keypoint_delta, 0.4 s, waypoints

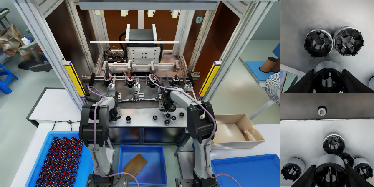R 174 806 528, 1 99 16, 100 -1 -1, 34. L -173 832 475, -8 99 12, 91 2 41, 34. Camera 876, 0 77 64, 100 0 0

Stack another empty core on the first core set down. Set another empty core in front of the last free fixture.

R459482462508500500492500500 L437474495509499498514501526
